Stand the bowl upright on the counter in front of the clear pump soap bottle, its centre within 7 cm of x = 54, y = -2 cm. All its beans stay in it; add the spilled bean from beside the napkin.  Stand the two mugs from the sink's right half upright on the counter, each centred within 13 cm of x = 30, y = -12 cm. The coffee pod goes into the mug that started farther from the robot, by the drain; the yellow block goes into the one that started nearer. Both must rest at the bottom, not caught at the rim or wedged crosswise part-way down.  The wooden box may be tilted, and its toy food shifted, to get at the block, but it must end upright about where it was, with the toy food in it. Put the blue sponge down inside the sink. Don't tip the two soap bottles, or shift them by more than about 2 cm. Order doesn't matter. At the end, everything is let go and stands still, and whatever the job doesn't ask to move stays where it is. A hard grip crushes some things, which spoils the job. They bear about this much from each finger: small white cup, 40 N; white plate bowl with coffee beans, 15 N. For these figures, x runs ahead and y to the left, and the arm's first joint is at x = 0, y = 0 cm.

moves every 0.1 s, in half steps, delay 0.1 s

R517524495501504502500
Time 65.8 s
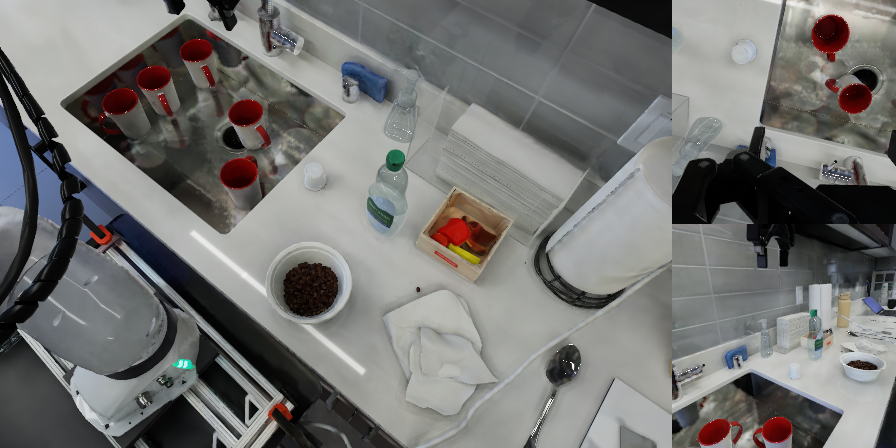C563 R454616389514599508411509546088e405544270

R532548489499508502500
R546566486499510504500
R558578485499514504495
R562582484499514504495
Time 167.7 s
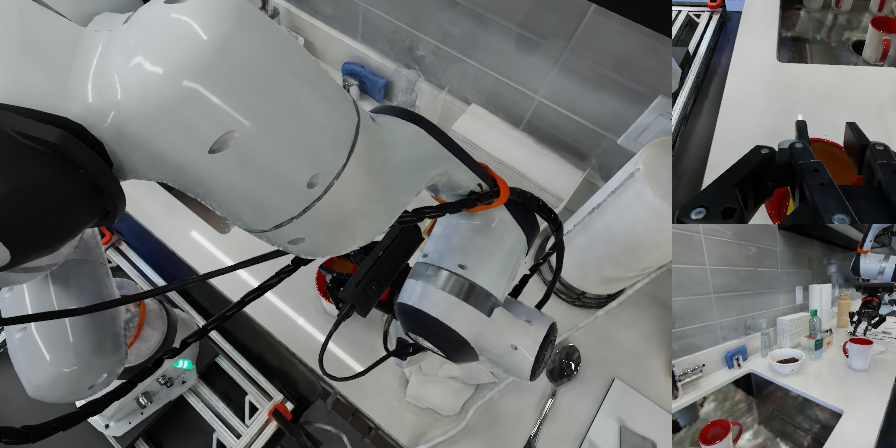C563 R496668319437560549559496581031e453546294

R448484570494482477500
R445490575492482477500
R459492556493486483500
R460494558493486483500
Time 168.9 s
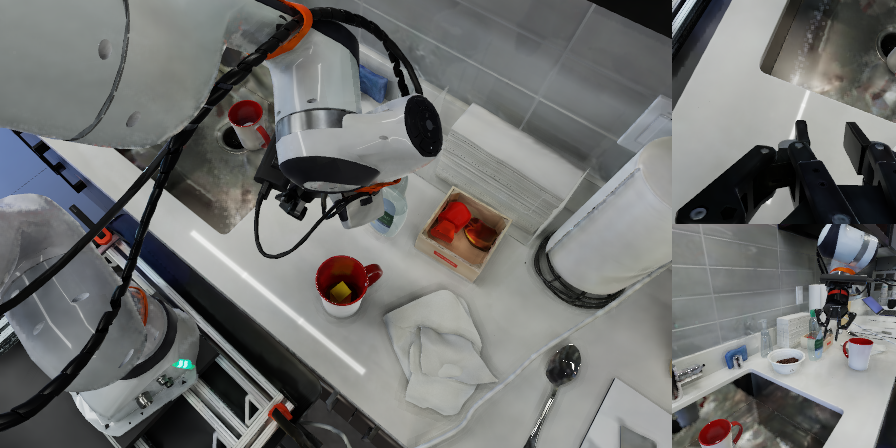C563 R477668351451584524531490595035e427540287

R459520573490490480500
R460524575490496480500
R459528579493500481500
R468520558497502488500
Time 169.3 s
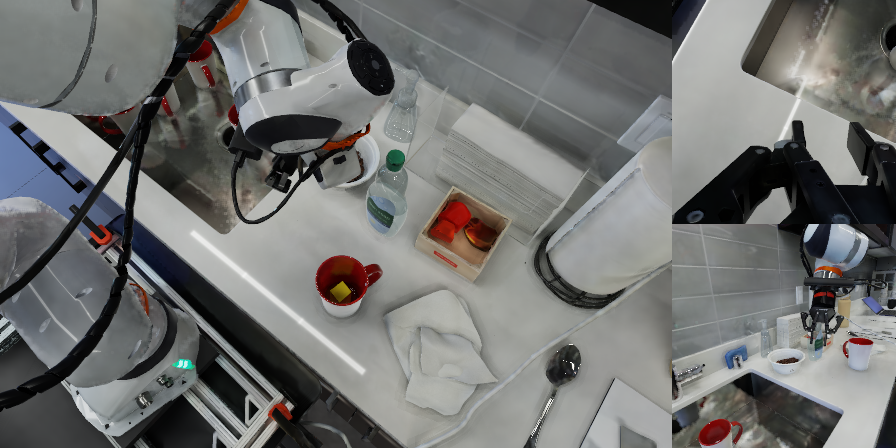C563 R472671362461590518525492596036e425539288

R467522563497504490500
R469528568497504490500
R463534580497504488500
R466532567496504493500
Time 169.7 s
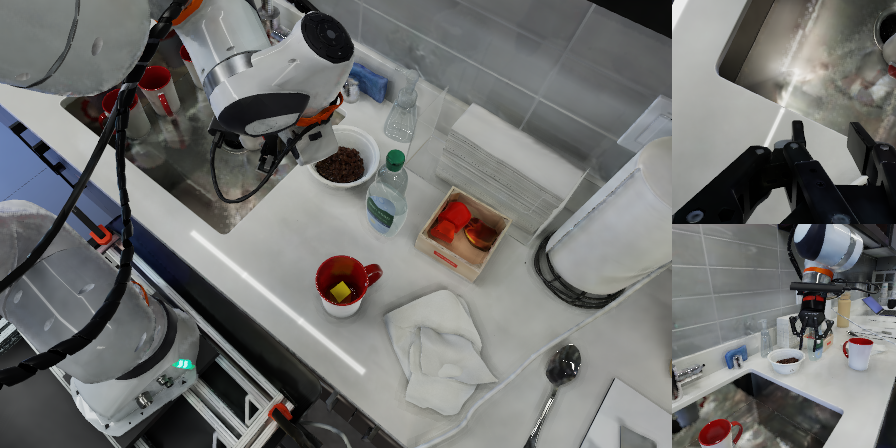C563 R468673371469594517525491596036e424539290

R465540569496504493500
R466546573494504493500
R464552584494504491500
R469544568495502497500
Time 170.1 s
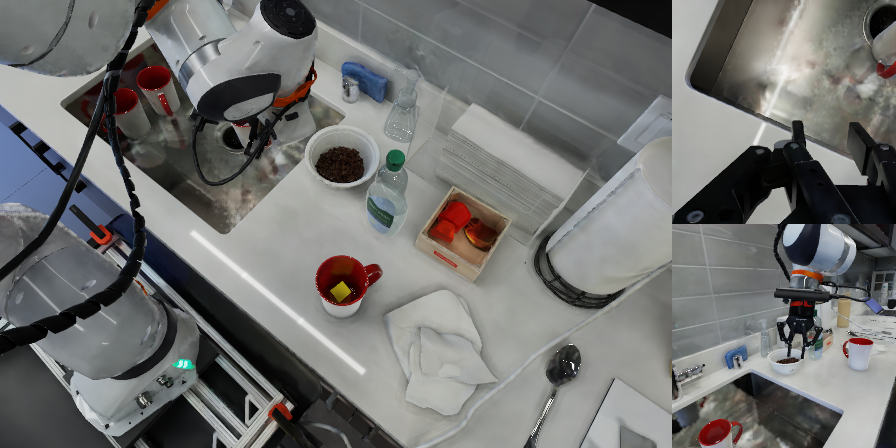C563 R463677379477596516526490596036e425540295

R470548574495502495500
R472550580495502495500
R468556589494502491500
R472550574493502496500
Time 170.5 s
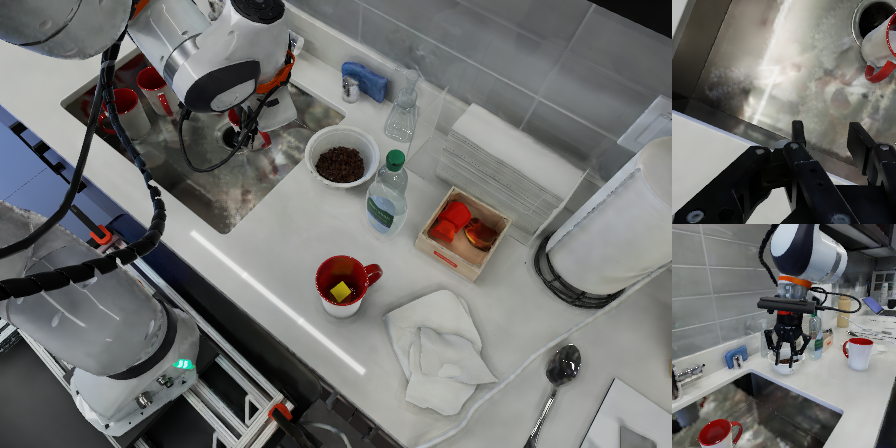C563 R459681389483597515527489596036e427541302

R470556574492502494504
R473560578492502494500
R469566587491502490500
R471558570491502496500
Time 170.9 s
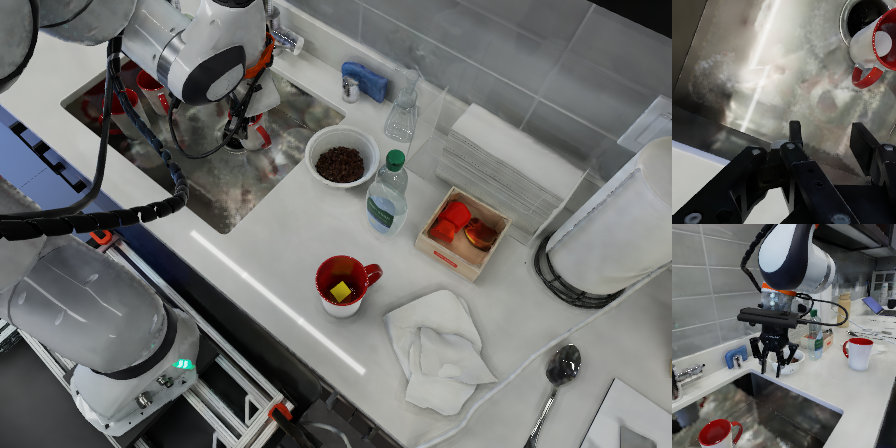C563 R455685398491599514527489596040e430543310

R470564572490502494500
R471568576490502492500
R470574582491504488500
R478566566492504494500
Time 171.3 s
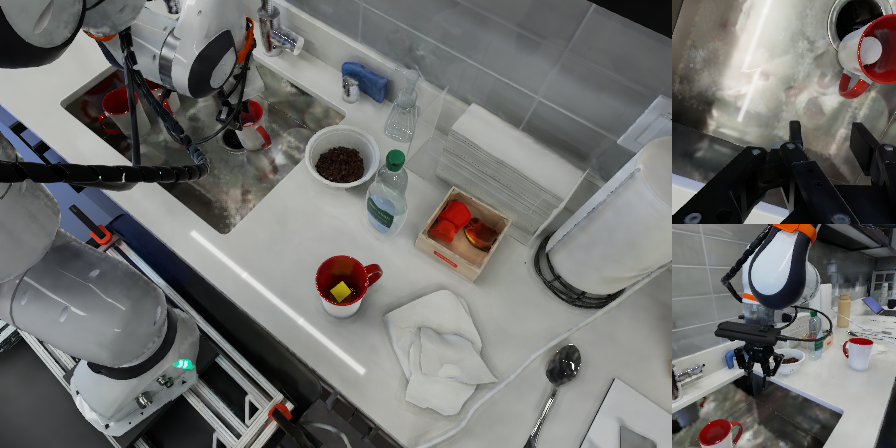C563 R450691408497599511527490596040e432546320

R478574566493502496500
R483580569491502496500
R484584573492502494500
R487576561493502496500
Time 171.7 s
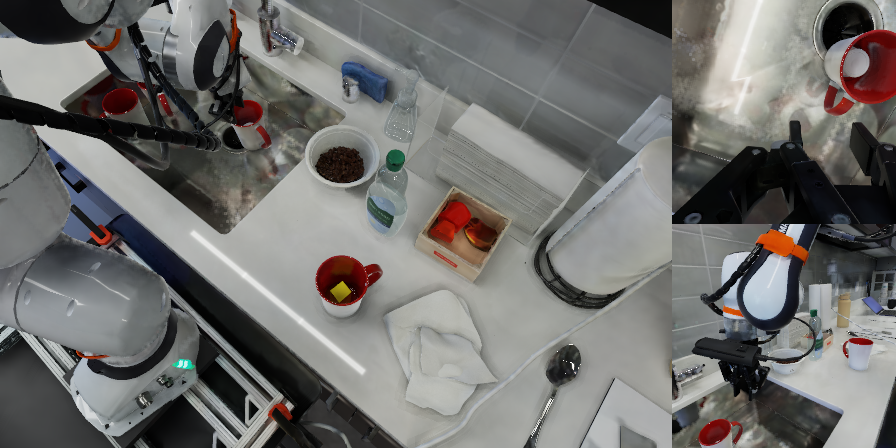C563 R446697416501599510528490595040e433551329

R488576555493502498500
R493572545492502500500
R496568540494500500500
R499564535494500500500
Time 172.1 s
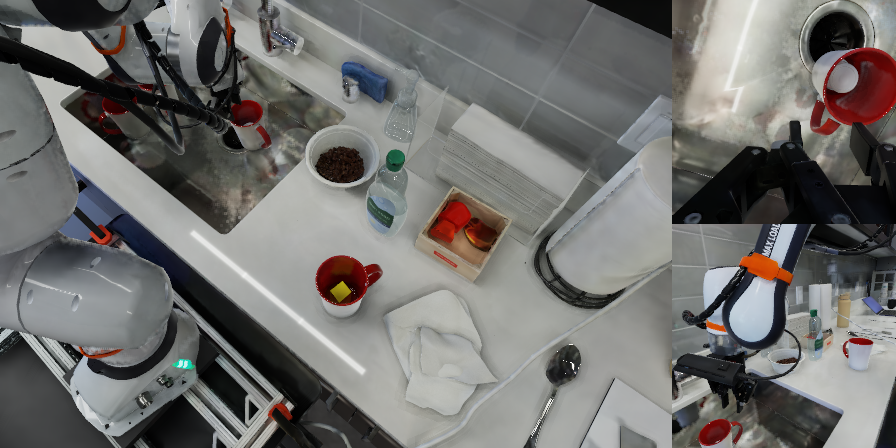C563 R443703423502599510528490595040e432555337

R499558529494500502500
R500554523494500502500
R499550521494500502500
R499548519494500502500
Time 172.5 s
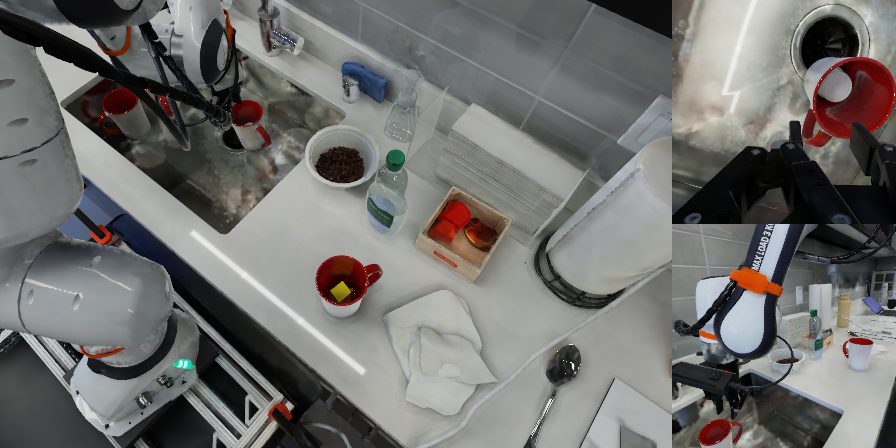C563 R442707426502599510528490595040e432559341

R498548517494500502500
R498548517494500502500
R499544513494500500500
R500540508494500500500
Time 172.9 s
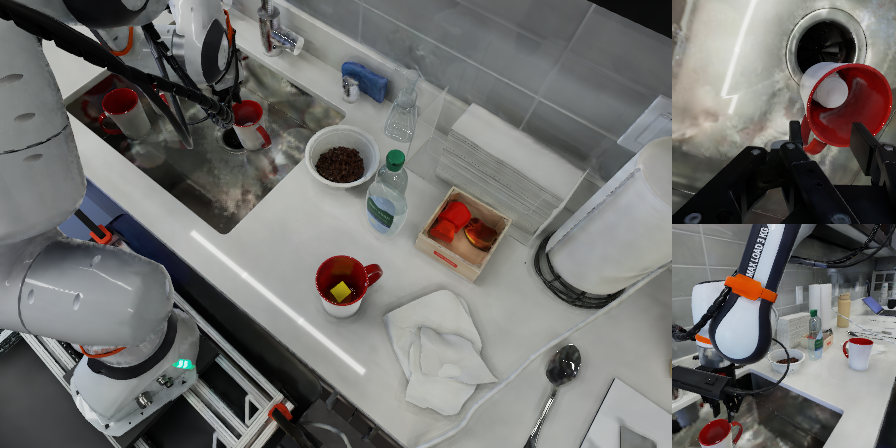C563 R442708428502599510528490595040e432560343

R502536506494500500500
R503534503494500502500
R506534500494500502500
R506530498494500502500
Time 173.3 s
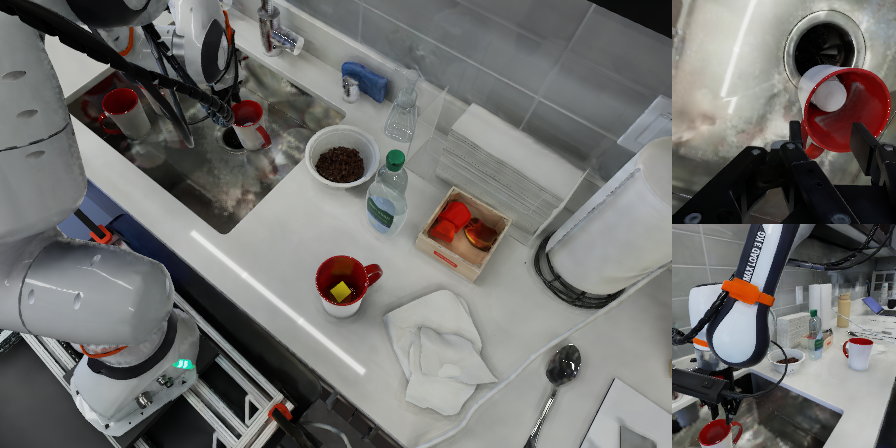C563 R441710429503600509528490595040e432562345

R504522499
R502512499
hold
R501494498
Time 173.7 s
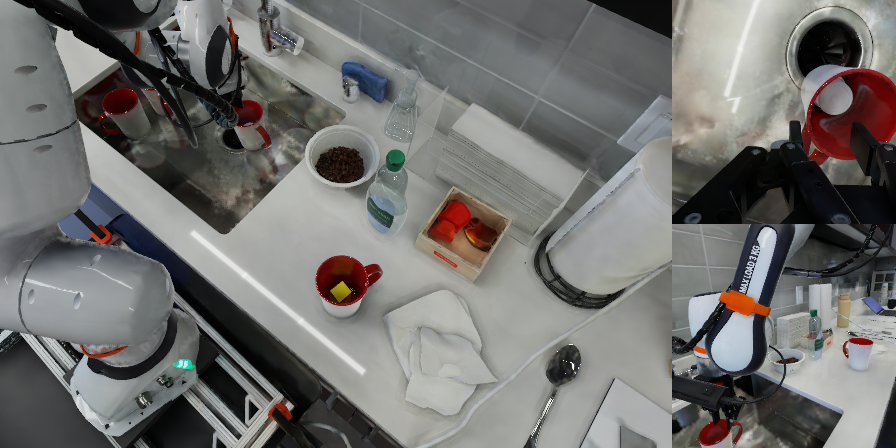C563 R442714429502600508528492596040e433564347

R501492496
R501492496
R498494494
R497494495
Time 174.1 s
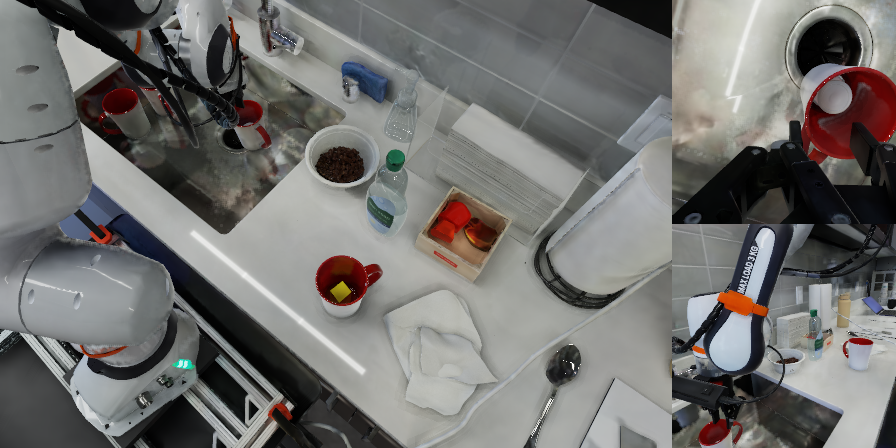C563 R442714429502600507529492596040e433565348

R497494495
R495494495
R497494495
R497494495
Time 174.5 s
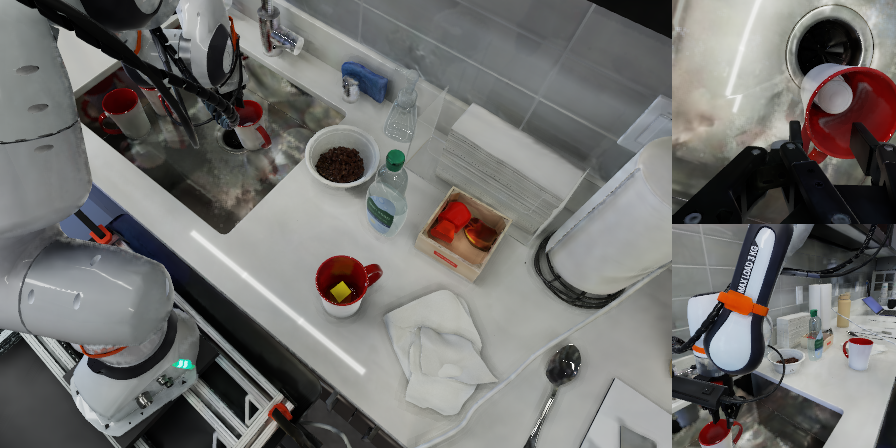C563 R442714429502600507528493596040e433564347

R498496494
R498498494
R498498494
hold
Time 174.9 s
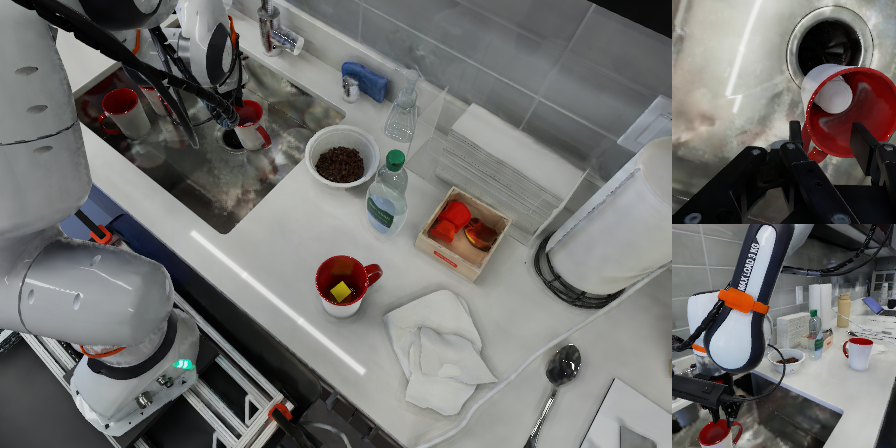C563 R442713429502600507528493596040e433564347

hold
hold
hold
hold
